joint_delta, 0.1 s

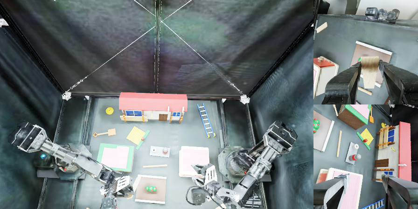R joints 47 -19 19 -50 89 29, -84 -170 306, 51 57 -65, 73 11 67, 48. L joints -23 -17 34 -16 30 68, -175 109 193, -39 -55 -74, -26 84 -48, 27. Camera -216 4 1238, 43 -1 -90, 2 -100 2

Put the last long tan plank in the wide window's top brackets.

R505493496488501507501 L559506507494358513489
